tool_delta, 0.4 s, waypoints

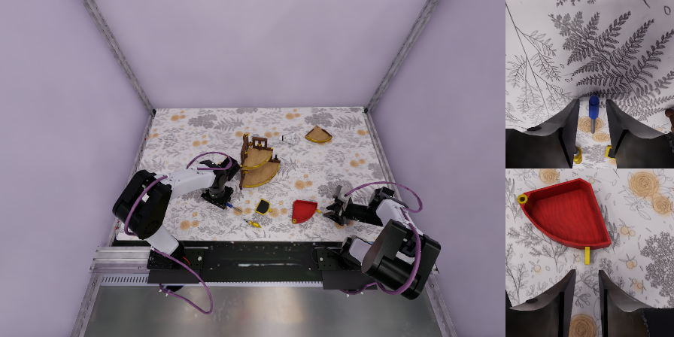R 272 809 287, -76 51 41, 47 0 88, 25. L -128 842 334, -13 99 7, 43 -1 90, 29. Camera 858, -2 86 51, 100 2 0

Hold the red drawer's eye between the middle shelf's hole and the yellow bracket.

R500500500500500500501 L500501501501500501471
